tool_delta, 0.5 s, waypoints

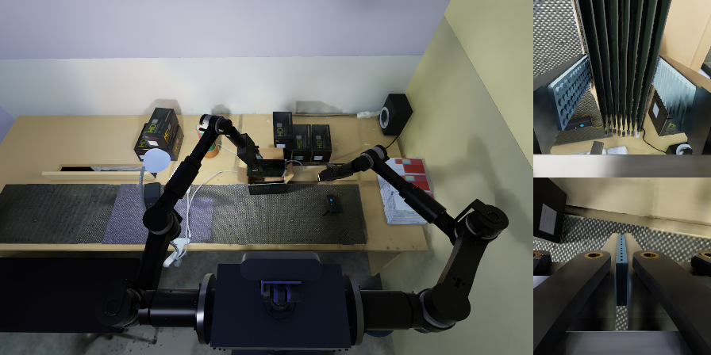R 232 1154 707, -27 89 36, 96 21 20, 0. L -49 1073 743, 30 93 20, -3 -20 98, 50. Camera 1300, -1 85 53, 100 2 0

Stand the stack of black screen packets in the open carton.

R500500500 L504494528499504501489
